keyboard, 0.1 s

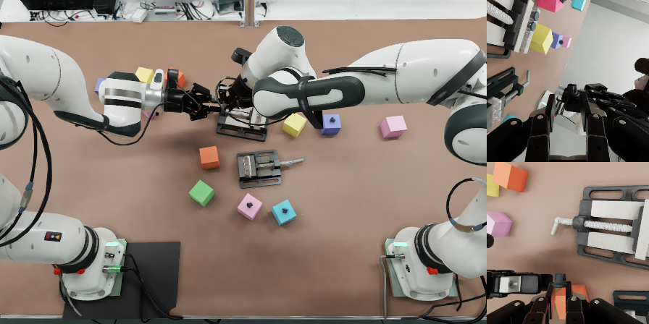R -59 840 515, -46 89 1, 88 46 -9, 16. L -92 844 524, 98 22 0, 20 -92 34, 32. Camera 1035, -1 93 36, 100 1 0

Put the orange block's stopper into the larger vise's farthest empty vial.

L> x1
